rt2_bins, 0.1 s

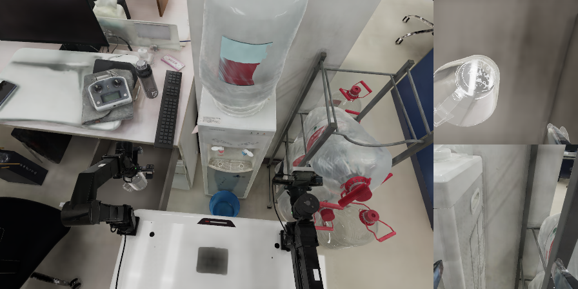R 244 -291 162, 100 1 -6, 1 -100 3, 88. L 212 329 -15, 19 1 -98, 9 -100 0, 88. Camera -124 -29 965, 46 3 -89, 9 -100 1

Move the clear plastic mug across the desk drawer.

0 128 128 128 128 128 128 0 128 128 128 128 128 128 12
